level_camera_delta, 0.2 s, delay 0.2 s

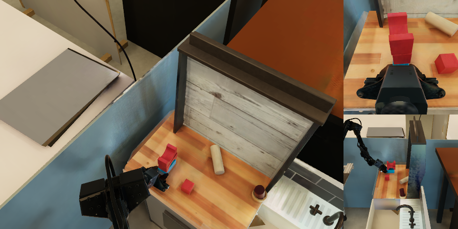R -35 822 340, 48 61 63, 80 0 -60, 28. Camera 843, 0 83 56, 100 0 0

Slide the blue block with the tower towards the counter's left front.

R496503503502499500520
